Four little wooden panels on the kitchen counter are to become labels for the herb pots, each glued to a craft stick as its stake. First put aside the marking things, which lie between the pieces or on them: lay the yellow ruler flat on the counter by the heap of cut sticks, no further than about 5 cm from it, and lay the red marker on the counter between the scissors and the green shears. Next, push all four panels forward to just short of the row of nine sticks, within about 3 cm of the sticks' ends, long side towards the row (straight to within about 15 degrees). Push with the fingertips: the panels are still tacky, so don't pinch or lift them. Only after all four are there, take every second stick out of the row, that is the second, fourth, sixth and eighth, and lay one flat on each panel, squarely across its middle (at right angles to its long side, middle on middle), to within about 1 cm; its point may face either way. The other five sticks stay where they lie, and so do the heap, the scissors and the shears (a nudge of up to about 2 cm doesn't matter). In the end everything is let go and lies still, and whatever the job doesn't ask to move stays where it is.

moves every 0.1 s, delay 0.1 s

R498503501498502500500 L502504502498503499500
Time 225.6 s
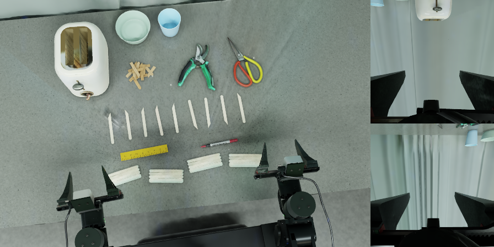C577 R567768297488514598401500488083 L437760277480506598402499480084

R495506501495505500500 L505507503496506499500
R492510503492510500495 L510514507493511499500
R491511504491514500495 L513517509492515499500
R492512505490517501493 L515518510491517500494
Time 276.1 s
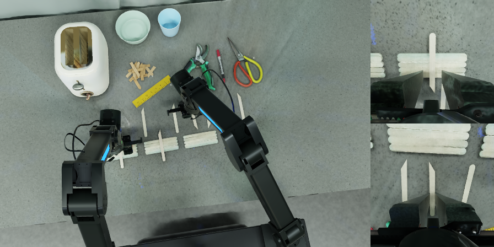C577 R508828332499600500402499478008 L448821300500600502401500483030

R501481493 L487470493502500501500
R502488488500501500493 L484477490503501501509
R503493482 L480480488503501501508
R503495481 L475480488505501501513
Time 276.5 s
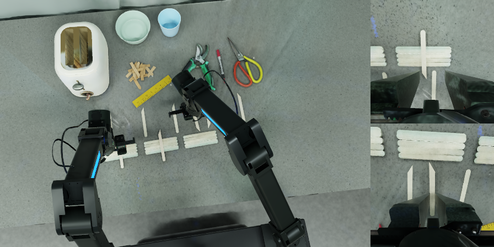C577 R511824327501600498402500478008 L441811297499600506401500483042

R501495484501502501493 L476482489505501501509
R501495486 L478484490505502501512
R501495486 L479485492505502501508
R501495486501502501493 L480486492505502501511
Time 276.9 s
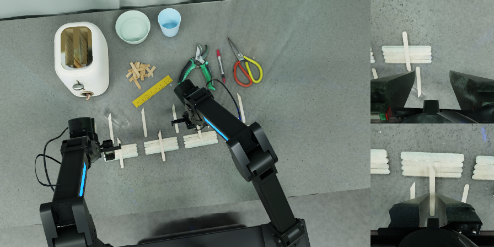C577 R512824321501600498402500479008 L433805294498599511401500483055

R501496487 L481487493505501501507
R501496489 L483487494505501501509
R500496489 L484487495505501501506
R500497490501502501493 L486488495505501500508
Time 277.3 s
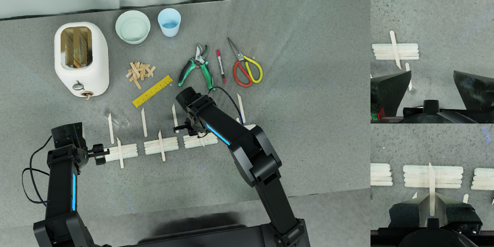C577 R514824315501600498402500480008 L425800290496598518401499484068

R500497491 L487489495504501500505
R500498493 L489491495504502500507
R499499494 L490492495503502500505
R498498496 L494494497
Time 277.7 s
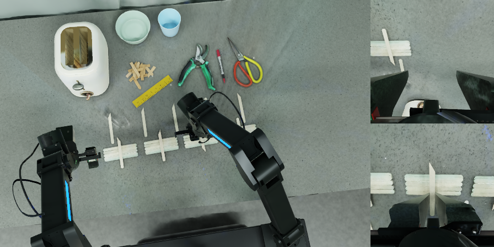C577 R515825312501600498402500482008 L420796288496597522401499485076

R498498497 L496495498502501500500
R498498498 L496495499
R498499498 L495495499
R498500499 L496495499502500500505
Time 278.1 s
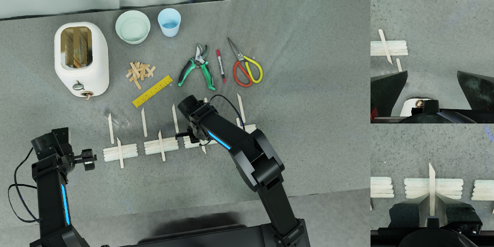C577 R515826310500600498402500482008 L418795287496597523401499485077

R498500500 L495493499503500500505
R498499500 L497494500
R498500500 L498496500
R498501499 L498497499
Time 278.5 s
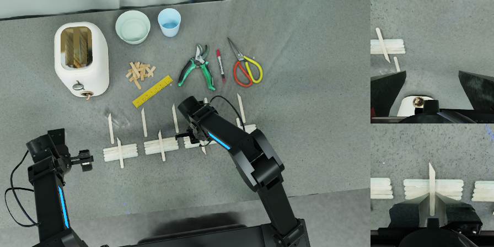C577 R515826310500600499402500482008 L416794287496597524401499485081

L499497499
L500497501
R499499499 L501497502
L501498502
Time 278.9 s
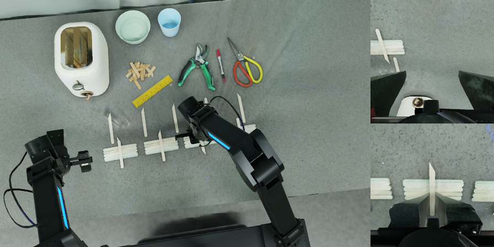C577 R515827310500600499402500482008 L416794286496597524401499485081

L501498502
L501498502
L500498502
L500498501
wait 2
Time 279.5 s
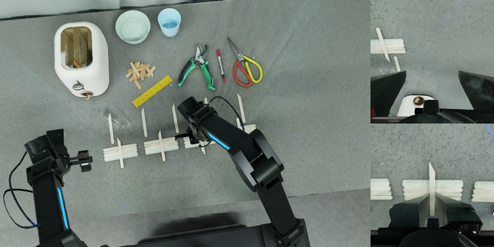C577 R515827310500600499402500482008 L416793287496597525401500485081

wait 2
R498501501
R497504501
R498504501500501500521
R500504500500501500521
R500502500500500500516
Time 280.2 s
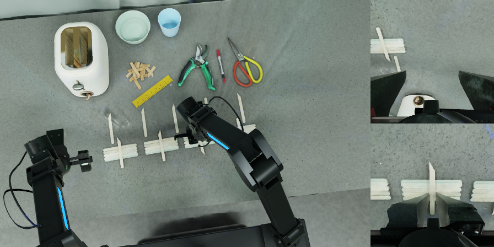C577 R514827310500600499402499483026 L416793287496597525401500485081

R500502500
hold
R500502500
hold
R501491500
